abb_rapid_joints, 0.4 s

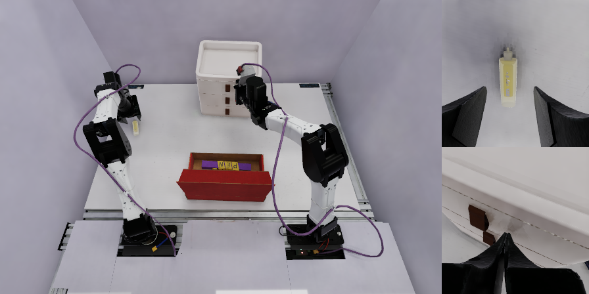R joints 29 116 88 16 8 2, 548 -34 196, 91 34 -22, 35 -94 0, 0. L joints 17 138 127 -55 0 -1, 510 457 57, 37 12 -92, 31 -95 0, 57. Camera -117 27 853, 51 1 -86, 0 -100 -2
T_ROB_R: MoveAbsJ [28.6,116.1,87.6,16.1,7.7,2.2], vmax, fine, tool0;
T_ROB_R: g_MoveTo 0.0;
T_ROB_L: MoveAbsJ [16.6,138.4,126.6,-55.3,-0.3,-1.3], vmax, fine, tool0;
T_ROB_L: g_MoveTo 57.5;

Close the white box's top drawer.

T_ROB_R: MoveAbsJ [30.6,110.4,78.7,18.7,9.5,2.8], vmax, fine, tool0;
T_ROB_L: MoveAbsJ [17.1,138.9,124.0,-52.4,0.6,1.2], vmax, fine, tool0;
T_ROB_L: g_MoveTo 56.9;
